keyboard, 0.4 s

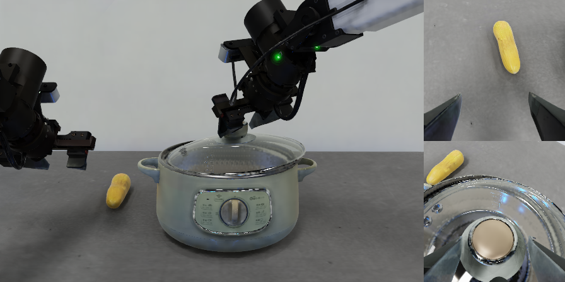R 45 149 690, -36 69 63, 82 -8 56, 63. L -250 211 678, 14 65 75, 99 -4 -15, 66. Camera 334, 0 24 97, 100 0 0

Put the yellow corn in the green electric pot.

R> a1 f3 w2 x41 L> x1
